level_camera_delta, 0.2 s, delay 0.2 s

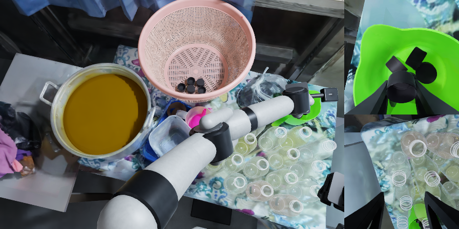R 316 645 -11, -5 100 -6, -89 -2 45, 48. L 367 849 309, 40 90 17, 0 19 -98, 31. Camera 919, -10 95 31, 99 10 0

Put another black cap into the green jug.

R500500500500500500501 L503498500501499499513
